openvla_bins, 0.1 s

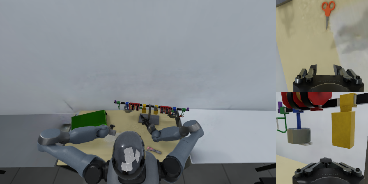R 27 254 1263, -50 -53 68, 86 -39 33, 0. L -255 392 1225, 11 24 97, -24 95 -20, 42. Camera 1242, -3 -68 -74

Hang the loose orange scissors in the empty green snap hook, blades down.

128 128 128 128 128 128 0 138 127 131 121 127 130 103
